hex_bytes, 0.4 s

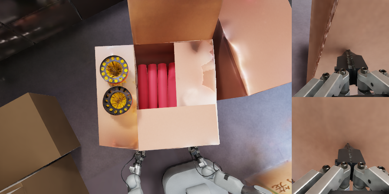R 353 1400 -242, -41 38 83, 79 -31 53, 0. L -14 1344 -267, 26 47 84, 93 -37 -8, 0. Camera 1794, 0 100 8, 100 0 0

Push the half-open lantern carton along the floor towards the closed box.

7C88297CD7F37E0805FFF78D8367E67F57B87E9FFF
